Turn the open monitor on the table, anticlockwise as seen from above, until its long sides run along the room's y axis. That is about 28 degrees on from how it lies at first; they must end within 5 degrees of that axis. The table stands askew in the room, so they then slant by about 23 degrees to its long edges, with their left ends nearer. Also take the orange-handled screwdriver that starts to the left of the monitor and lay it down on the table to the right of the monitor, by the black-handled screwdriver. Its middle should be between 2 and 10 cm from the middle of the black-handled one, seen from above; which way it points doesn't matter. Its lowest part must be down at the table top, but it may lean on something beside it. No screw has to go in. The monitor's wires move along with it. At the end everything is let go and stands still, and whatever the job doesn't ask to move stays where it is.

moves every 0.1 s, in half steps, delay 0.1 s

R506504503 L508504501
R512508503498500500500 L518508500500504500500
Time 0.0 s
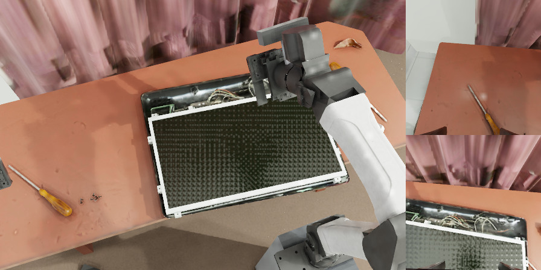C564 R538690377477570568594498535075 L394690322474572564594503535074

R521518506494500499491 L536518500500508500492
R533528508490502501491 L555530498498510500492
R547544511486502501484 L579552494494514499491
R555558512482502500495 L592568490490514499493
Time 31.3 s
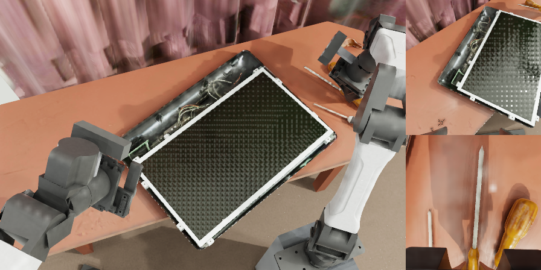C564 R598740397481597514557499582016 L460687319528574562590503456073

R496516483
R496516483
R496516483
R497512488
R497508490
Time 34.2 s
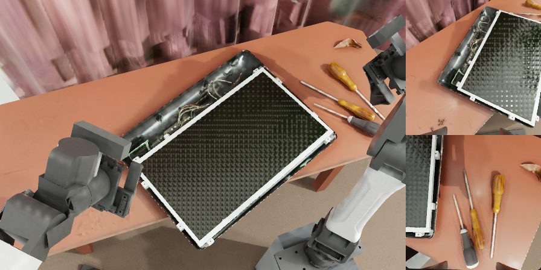C564 R605710383471591530576503565069 L460687319528574562590503456073

R489470507510500501505
R489470507510500501505
R491472507508500501505
R495480506506500501505
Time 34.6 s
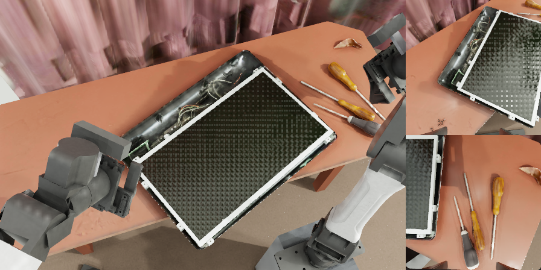C564 R605708383471590532576502564069 L460687319528574562590503456073

R497488506504500500505
R499490506502500498505
R501492506502500498505
R502492504502500498505
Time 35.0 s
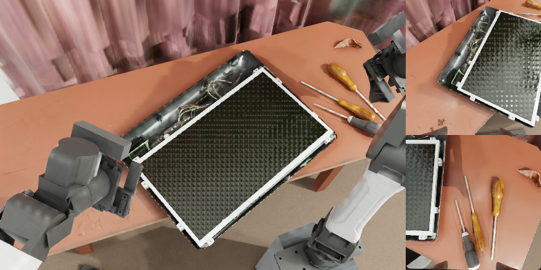C564 R604707383470590533577502564069 L460687319528574562590503456073

R502496502500500498505
R502498500500500498505
R502498500500500498505
R502500500500500498505
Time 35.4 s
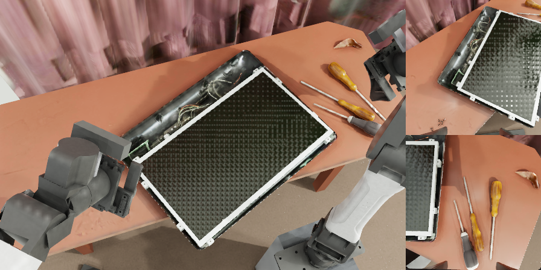C564 R604706384470589534577501564069 L460687319528574562590503456073

R502500500500500500505
R502500498500500500505
R502500500500500500505
R500502500500498500505
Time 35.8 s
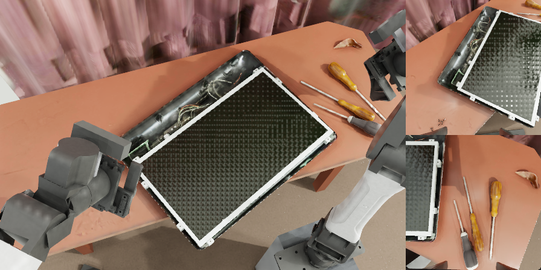C564 R604706384470589534577501564069 L460687319528574562590503456073

R500502500500498500505
R500502500500498500505
R500500500500500500505
R500502500500500500505
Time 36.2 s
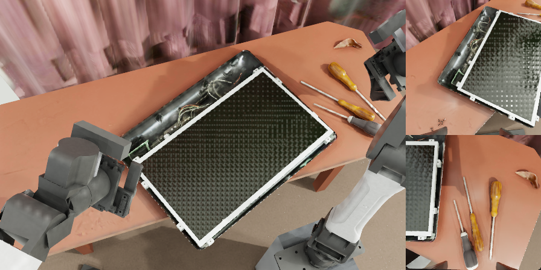C564 R604706384470589534577501564069 L460687319528574562590503456073

R500500500500500500505
R500502500500500500505
R500502500500500500505
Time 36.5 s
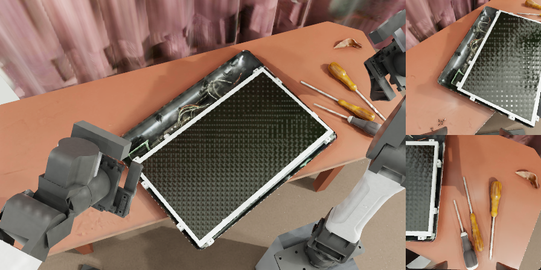C564 R604706384470589534577501564069 L460687319528574562590503456073

done
